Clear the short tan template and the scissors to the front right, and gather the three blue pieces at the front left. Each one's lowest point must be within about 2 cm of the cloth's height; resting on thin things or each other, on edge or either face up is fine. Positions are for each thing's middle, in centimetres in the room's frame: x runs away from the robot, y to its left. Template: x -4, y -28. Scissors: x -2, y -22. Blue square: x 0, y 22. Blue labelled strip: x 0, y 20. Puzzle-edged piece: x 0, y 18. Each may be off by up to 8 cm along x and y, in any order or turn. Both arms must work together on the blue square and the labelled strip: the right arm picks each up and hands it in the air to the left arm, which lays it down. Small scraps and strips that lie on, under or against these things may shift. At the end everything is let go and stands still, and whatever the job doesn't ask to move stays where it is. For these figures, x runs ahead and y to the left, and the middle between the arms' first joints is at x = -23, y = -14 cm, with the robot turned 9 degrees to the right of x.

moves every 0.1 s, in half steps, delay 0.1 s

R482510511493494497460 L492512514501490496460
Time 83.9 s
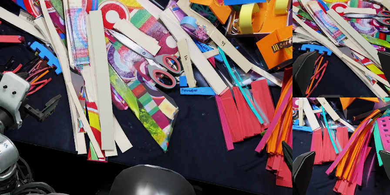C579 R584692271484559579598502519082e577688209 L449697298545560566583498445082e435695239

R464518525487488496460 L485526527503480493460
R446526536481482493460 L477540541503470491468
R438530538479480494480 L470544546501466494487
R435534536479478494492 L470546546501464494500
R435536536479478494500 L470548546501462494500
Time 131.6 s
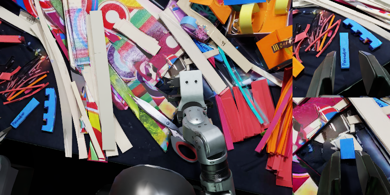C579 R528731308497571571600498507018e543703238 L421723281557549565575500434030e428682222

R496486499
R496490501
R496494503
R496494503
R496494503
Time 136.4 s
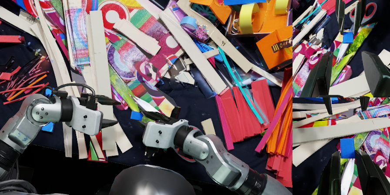C579 R499715284423548542526463589018e570691236 L489710286583555505480537409038e426679243

R501490504508494497490 L514494499507506505500
R505492507508498499490 L508496501505504503500
R506490511506500499490 L504496501
R506490513506502501490 L502496502
R508492513 L502496502
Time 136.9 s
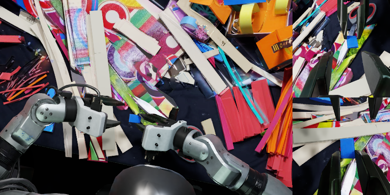C579 R499715283422548540522462590018e571690237 L490710286583556504478538410038e427679244

R508492513 L502496502
R509494515 L502496502
R508494513 L502496502e502510502
R508494513 L503496504e502510502
R508494513 L503496504
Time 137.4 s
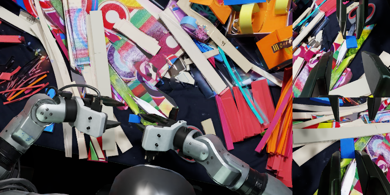C579 R499715283422548540522461590018e571690237 L490710285583556503478537410038e427679243

R508494513 L503496504504502501500
R508494513 L503494504
R506494511 L503494504
R506496509 L503494504
R503500506 L503494504506502501500
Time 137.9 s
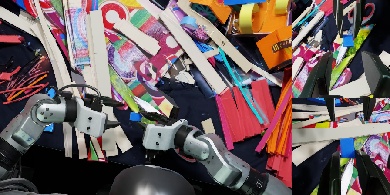C579 R499714284422547541523460589018e571690237 L490710285583556503478537410038e427679243

R503500504 L503494504506502501500
L503496504
L503496504
L503496504
hold
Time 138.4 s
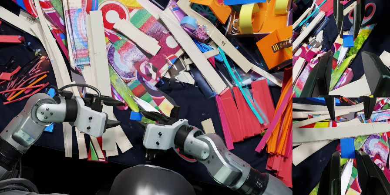C579 R499714284422547542523460589018e571690237 L490710286582556504478538410038e427680244

hold
L512508500
L520514498
L524520496
L517516495
L515514495
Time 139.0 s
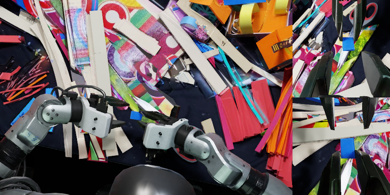C579 R499714285422547542523460588018e571690237 L493712285583556504478539411038e428682244

L514510497
L514508497
L512506498
L512506498
L512506500
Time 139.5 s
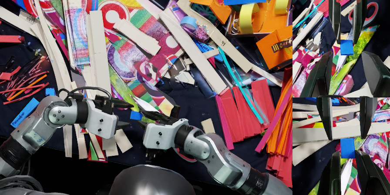C579 R499714285422547542523460588018e571690237 L495714285582557504478539411038e429683245

L514508499
L510506500500502500462
L506504499500502500462
L502500500500500500476
L502502498500500502484
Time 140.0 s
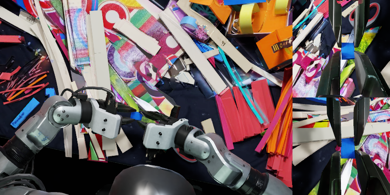C579 R499714285422547542523460589018e571690237 L497714286583556504477539411017e430684246

L502500498500500502484
L502500498500500502484
hold
hold
hold
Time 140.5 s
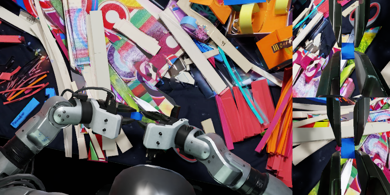C579 R500714285422547542523460589018e571690237 L497715285582557504478539411017e429684246

hold
R500500500500500500517
R500500500500500500517
R500500500500500500514
hold
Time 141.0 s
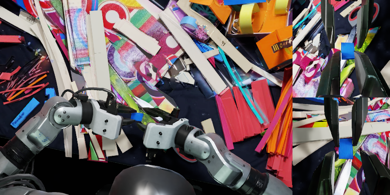C579 R500714285423547542524459588033e572690236 L497715285582557504477539411017e429684246

hold
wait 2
R523490490 L478496500497498496490
R545478480500498500500 L457492500493494495490
R564468472 L436494506488482492490
R564462470501496506500 L431494513486474488490
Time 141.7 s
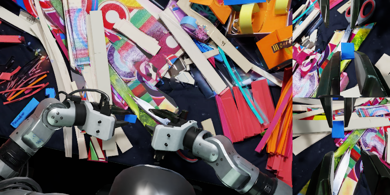C579 R508712283424549543523459588033e575687232 L491716284582557504480535408017e428682242

R543470480501498506500 L450494513490478490490
R526474485501498506500 L446494516492478491490
R520478488 L435500514490476492490
R524486487 L429504513490474492490
R513488492 L427500513490470492490
